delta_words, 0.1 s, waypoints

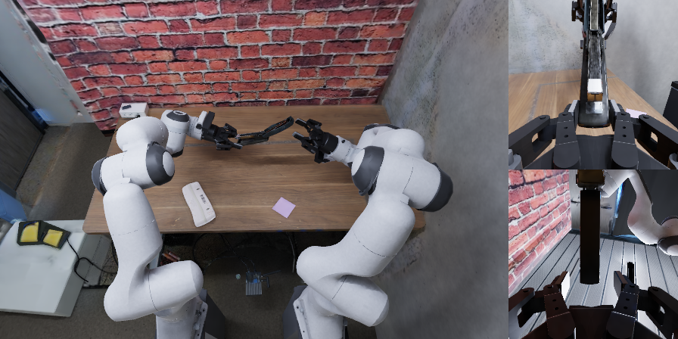R 153 826 722, -88 -44 19, -23 3 -97, 55. L -74 977 781, 95 22 -23, -23 0 -97, 36. Camera 1188, -1 84 55, 100 1 0

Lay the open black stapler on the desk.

R right 31 up 2 near 15 tipnear 1 tipright 4 L right 6 down 21 away 8 tipaway 1 tipleft 5 close 36
